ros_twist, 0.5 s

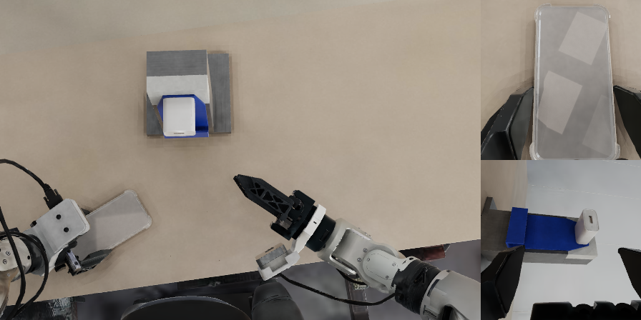R 254 -50 122, 59 80 11, -19 1 98, 80. L 212 171 14, 31 -56 -77, -87 -49 1, 62. Camera 81 -36 935, 24 -1 -97, -6 -100 0

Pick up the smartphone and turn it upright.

right_twist: {linear: {x: -0.008, y: 0.012, z: -0.008}, angular: {x: 0.01, y: -0.09, z: 0.24}}
right_gripper: {position: 0.080}
left_twist: {linear: {x: 0.000, y: -0.037, z: 0.081}, angular: {x: -0.31, y: 0.34, z: 0.06}}
left_gripper: {position: 0.021}
